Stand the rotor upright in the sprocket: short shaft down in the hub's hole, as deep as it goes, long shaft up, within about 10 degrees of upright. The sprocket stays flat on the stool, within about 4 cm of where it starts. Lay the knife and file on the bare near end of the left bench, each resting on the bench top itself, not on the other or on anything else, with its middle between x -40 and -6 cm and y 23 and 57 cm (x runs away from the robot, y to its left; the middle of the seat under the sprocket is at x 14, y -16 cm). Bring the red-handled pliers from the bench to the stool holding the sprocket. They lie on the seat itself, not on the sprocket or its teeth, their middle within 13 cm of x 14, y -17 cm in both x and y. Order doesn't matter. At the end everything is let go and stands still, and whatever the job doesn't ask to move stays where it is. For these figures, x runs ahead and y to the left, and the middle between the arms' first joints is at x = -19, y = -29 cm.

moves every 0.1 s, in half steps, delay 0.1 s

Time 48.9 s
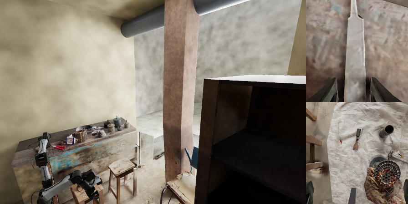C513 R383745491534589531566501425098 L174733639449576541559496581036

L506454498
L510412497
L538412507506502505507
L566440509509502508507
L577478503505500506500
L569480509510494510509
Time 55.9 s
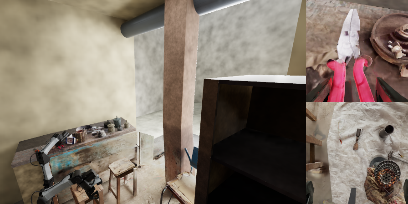C513 R383745491534589531566501425098 L211724649439561551564501577047

L486452495520496507490
L486454495519494506490
L486460495518494504490
L490472497512496503490
L494490499507498502490
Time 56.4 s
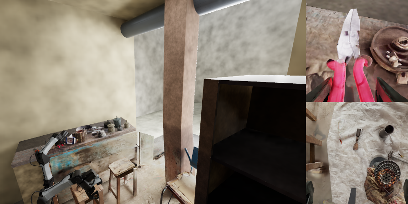C513 R383745491534589531566501425098 L209718648436555554563496578047

hold
L504506505
L504510505
L502512503
L502510503
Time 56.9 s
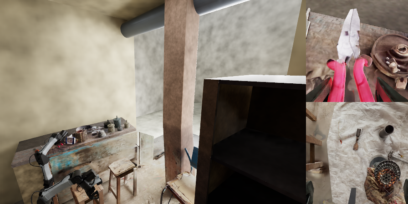C513 R383745491534589531566501425098 L209717648436553555563495578047

L502508503
L503504500
L503504500
L503504500
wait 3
L528504487497514500490
L553506474497528500490
L569506459497540500490
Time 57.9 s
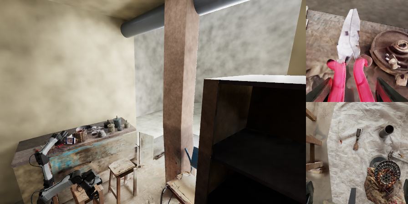C513 R383745491534589531566501425098 L211719648437554556565497576047

L567502449499544498490
L562500449499544496490
L563504454498544497490
L571510468496546498490
L581514478494546499490
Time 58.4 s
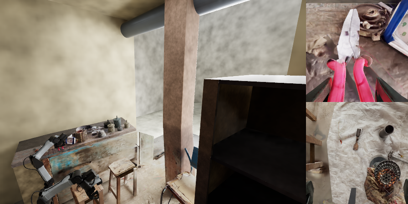C513 R383745491534589531566501425098 L225719638456554572585497553047

L589512489494546499490
L595508495496546498490
L570506498498534497490
L567514490498532497490
L569522479498532497490
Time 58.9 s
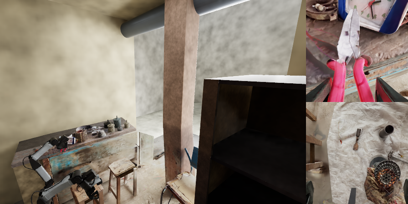C513 R383745491534589531566501425098 L240722635477556580596500527047

L574524473498534497490
L572528467498532494490
L567534463498528494490
L559534462500524493490
L558536460498522491490
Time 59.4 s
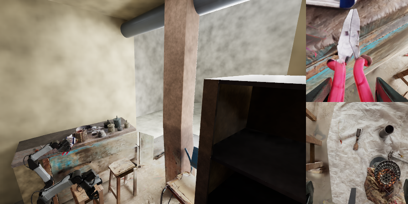C513 R383745491534589531566501425098 L256730627497559581600503501047

L559534462500522490490
L562534459500522490490
L562536459500522490490
L562536459500522490490
L548524470501514492490
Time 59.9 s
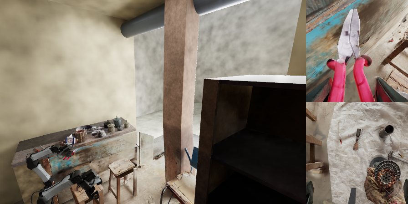C513 R383745491534589531566501425098 L268739618513560579598503482047

L549522469502516489490
L554524468500518490490
L555530467501518492490
L560532463500520493490
L565534460498522491490
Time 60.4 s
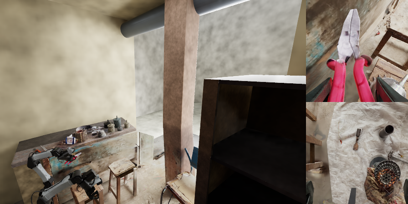C513 R383745491534589531566501425098 L277746611524561576595502469047

L566536459498524494490
L572540457498526494490
L576542454496528495490
L576542452496530495490
L578542450494530495490
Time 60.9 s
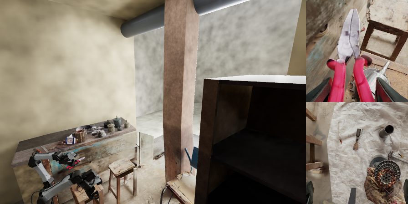C513 R383745491534589531566501425098 L288755603536560571589501454047

L579540449494532495490
L581540448494532495490
L583540447495534494490
L584540446495534494490
L583538444494534492490
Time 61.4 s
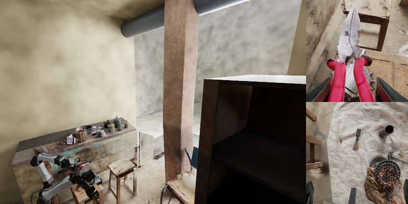C513 R383745491534589531566501425098 L301765594548562562578502438047

L586536442494534492490
L586534442492536493490
L586534442491536492490
L585534440491536492490
L585534437493536490490
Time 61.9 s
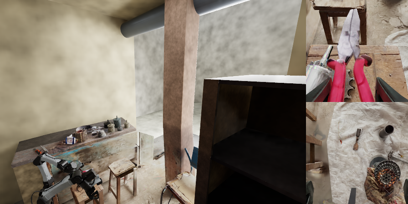C513 R383745491534589531566501425098 L313775585558564551565502424047

L585532437493536490490
L579540442492534489490
L573546447492532489490
L564546453492528489490
L553552461492522489490
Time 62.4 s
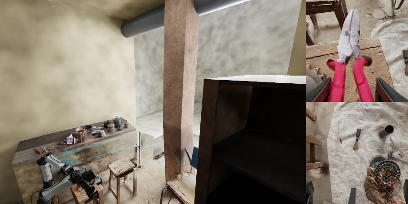C513 R383745491534589531566501425098 L324787578564566540551502414047

L545556467492516486490
L537554473492514486490
L532560476492510486490
L532558479491510484490
L533550481493508483490
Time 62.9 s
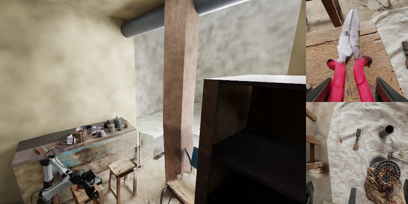C513 R383745491534589531566501425098 L327805575565567536546502411047

L533542481493508483490
L533528481493506483490
L531518482493506483490
L529514481491506484490
L525512484492506486490
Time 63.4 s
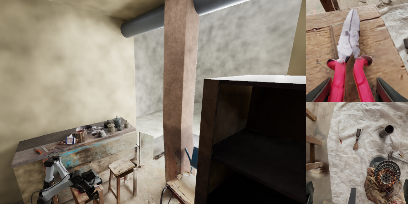C513 R383745491534589531566501425098 L328815575567566535546501411047

L523510483493506488490
L521510485493506490490
L519508486493506490490
L519510486493506490490
L517512485493506490490
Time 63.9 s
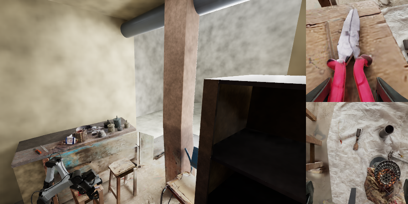C513 R383745491534589531566501425098 L328818574568565535546500411047

L515510487494506492490
L511508487494506495490
L509506486493506498490
L508508487494506499490
L508508487494506499490
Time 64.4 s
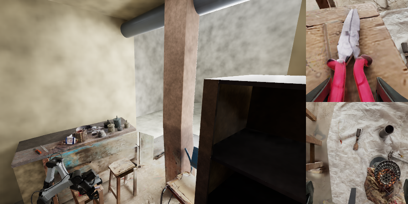C513 R383745491534589531566501425098 L329818574570563535546498411047

L508508487494506499490
L508508487494506499490
L505508489496506501490
L503508490496504501490
L500508493
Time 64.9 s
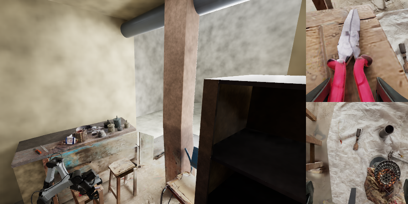C513 R383745491534589531566501425098 L331818573571562533544497410047

L499508496
L498508497
L498508497
L496502498
L496496498
L498496497498500504520
L496496498498500504520
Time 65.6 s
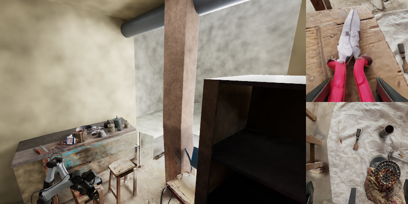C513 R383745491534589531566501425098 L331818573572562532544496410047

L496496498498500504518
L491498504
L492498506
L492498506
L488456504
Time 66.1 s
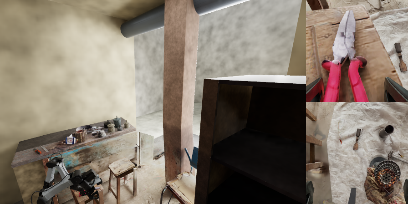C513 R383745491534589531566501425098 L332818572572562530542495410065

L484412502
L476372495
L472352486
L462372488
L456398500506496508500
